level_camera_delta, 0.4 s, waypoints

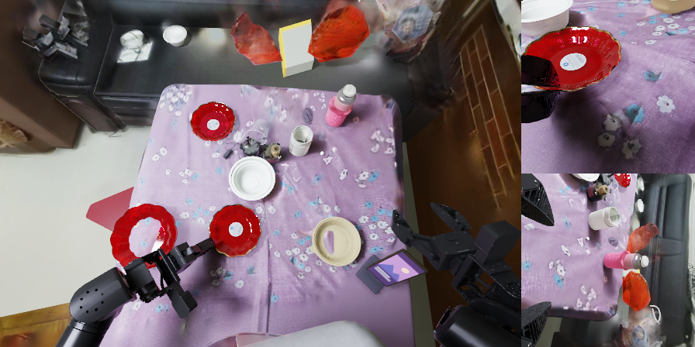R 367 644 142, -15 57 81, 98 1 18, 92. L -147 862 70, 52 76 38, -63 65 -44, 2. Camera 887, 0 94 33, 100 0 0

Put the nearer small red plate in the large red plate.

L439401493500501500498
